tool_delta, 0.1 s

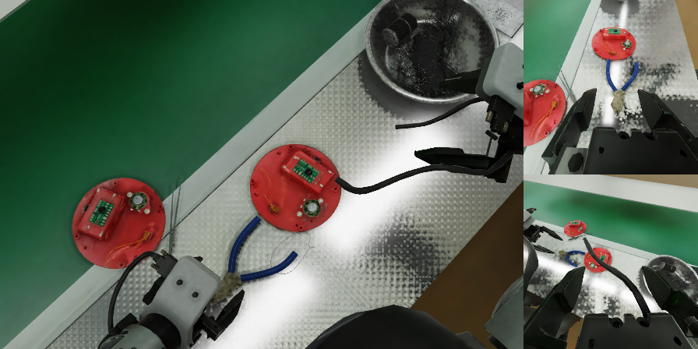R 185 523 237, -75 58 30, 41 5 91, 82. L -54 669 90, 49 63 60, 78 -1 -62, 60. Camera 729, 0 95 32, 100 0 0

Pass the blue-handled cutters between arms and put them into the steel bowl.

L502501506497499502499
